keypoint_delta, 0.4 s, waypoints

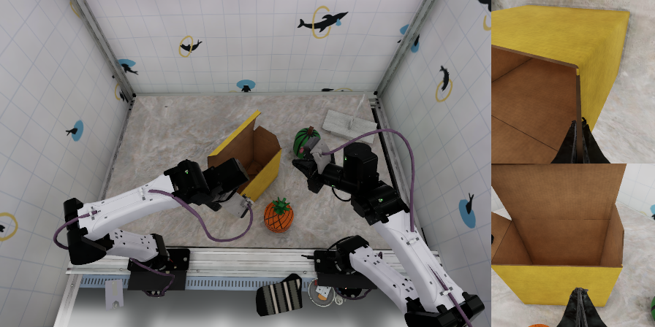R 121 655 377, -72 39 57, 62 2 78, 0. L -84 723 336, 14 88 45, -57 44 -69, 2. Camera 946, -3 87 50, 100 3 0

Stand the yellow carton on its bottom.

R500500500500500500500500500 L502499500506496506501500499
